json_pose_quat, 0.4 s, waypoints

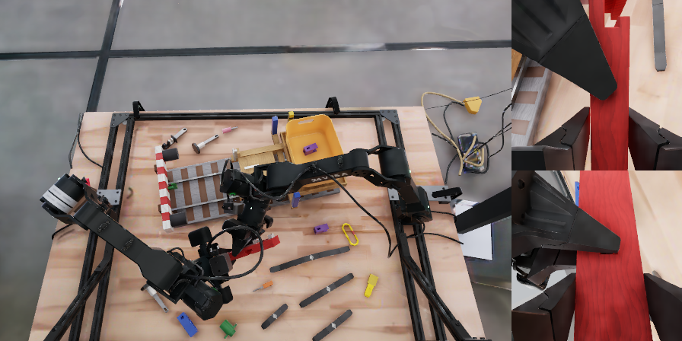R -124 40 133, -75 36 -56, 41 -41 -82, 44. L -136 69 117, 44 -58 -69, -89 -33 -30, 22. Camera -315 -10 1017, 43 1 -90, -1 -100 -1
{"right": {"position": [-0.124, 0.040, 0.133], "rotation": [0.373, -0.787, -0.397, 0.288], "gripper": 0.044}, "left": {"position": [-0.136, 0.069, 0.117], "rotation": [0.098, 0.720, -0.569, 0.384], "gripper": 0.022}}

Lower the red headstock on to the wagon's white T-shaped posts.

{"right": {"rotation": [0.373, -0.787, -0.397, 0.287], "gripper": 0.003}, "left": {"rotation": [0.099, 0.721, -0.569, 0.383], "gripper": 0.000}}
